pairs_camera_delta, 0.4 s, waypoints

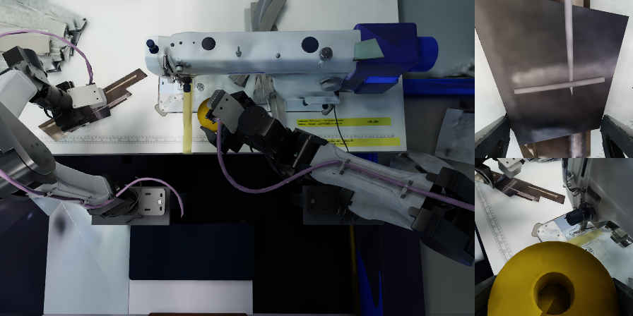R -50 -99 714, -72 -40 57, 54 -84 8, 78. L -431 -124 862, 1 11 99, 41 91 -11, 66. Camera 853, -2 -11 -99

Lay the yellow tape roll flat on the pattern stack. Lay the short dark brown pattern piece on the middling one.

R: position x=-18 y=-3 z=+0 rotation rx=+1.5 ry=-2.4 rz=+0.8 grip=-5 | L: position x=-2 y=-8 z=-2 rotation rx=+2.1 ry=+0.8 rz=+0.5 grip=-5
